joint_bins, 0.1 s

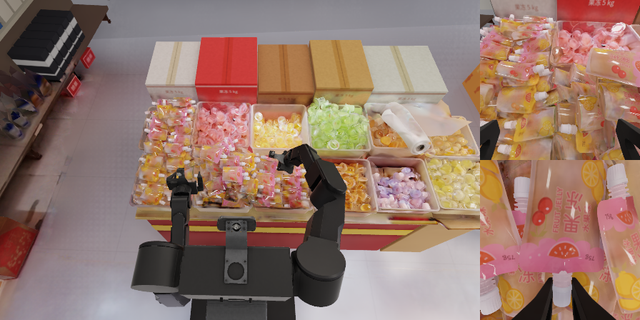R joints -58 18 67 -26 -18 58 15, 563 -180 152, 13 39 -91, 97 -24 4, 16. L joints -3 -4 2 113 5 1 -42, 437 235 321, 93 2 -37, 3 -100 1, 99. Camera -115 -26 1404, 50 3 -87, 2 -100 -2

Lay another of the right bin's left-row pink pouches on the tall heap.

129 136 124 115 119 132 141 0 128 128 128 128 128 128 128 253
